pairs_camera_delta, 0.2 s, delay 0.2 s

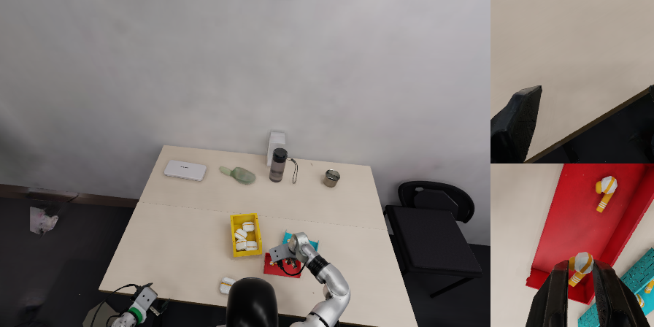R 169 386 1014, -13 69 71, -25 -72 65, 17. L -312 469 929, 39 -19 90, 80 56 -22, 82. Camera 1073, 3 -66 -75

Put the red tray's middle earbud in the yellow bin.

R: position x=-1 y=-1 z=-1 rotation rx=+0.5 ry=-0.5 rz=+0.1 grip=-6
